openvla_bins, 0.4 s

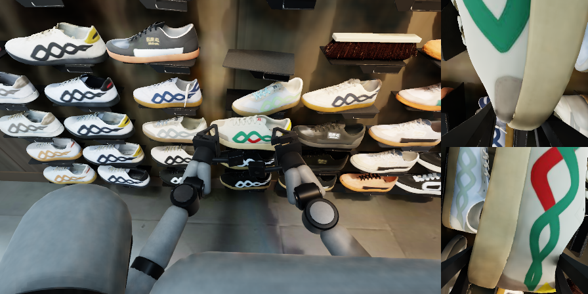R 168 -20 638, -13 -60 79, -26 -75 -61, 71. L -18 -48 674, 28 -73 62, 5 66 75, 34. Base. Camera 622, 0 -68 -73

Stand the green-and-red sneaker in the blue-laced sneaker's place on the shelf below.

127 128 128 127 127 128 157 128 128 128 129 128 128 74 128 128 128
